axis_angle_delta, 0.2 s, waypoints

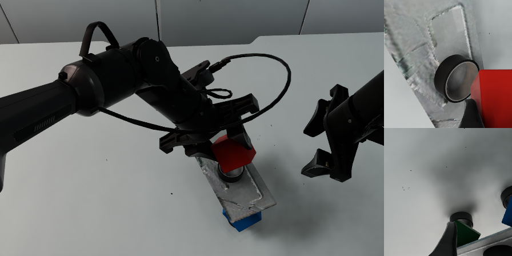R 301 -215 155, 9 33 -94, -96 29 1, 74. L 307 -77 173, -8 -58 -81, 2 -82 58, 49. Camera 8 7 667, 57 -4 -82, -7 -100 0

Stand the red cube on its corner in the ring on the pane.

right position: 0.0 0.0 0.0; gripper: 7.5
left position: -0.2 -0.2 -1.1; rotation: -0.33 -0.52 -0.79 1.7; gripper: 3.7
